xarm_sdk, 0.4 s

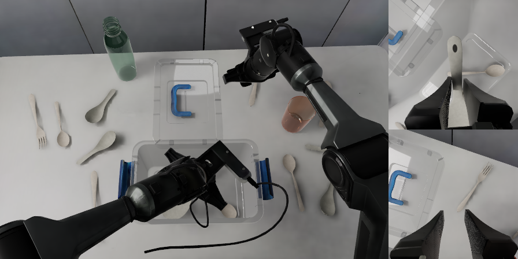R 496 -151 125, 31 8 -95, 29 -96 2, 35. L 246 -12 101, 27 -14 -95, -72 -69 -11, 17. Camera 45 10 834, 40 -2 -92, -5 -100 0
right.set_servo_cartesian([495.7, -150.6, 125.1, 179.1, -18.8, 16.9])
right.set_gripper_position(315)
left.set_servo_cartesian([245.5, -12.2, 101.3, -173.6, -16.7, -48.2])
left.set_gripper_position(153)

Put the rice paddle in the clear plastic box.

right.set_servo_cartesian([537.6, -179.8, 107.4, 179.8, -19.3, -1.6])
right.set_gripper_position(324)
left.set_servo_cartesian([246.0, -14.9, 47.9, -173.9, -17.1, -48.2])
left.set_gripper_position(0)
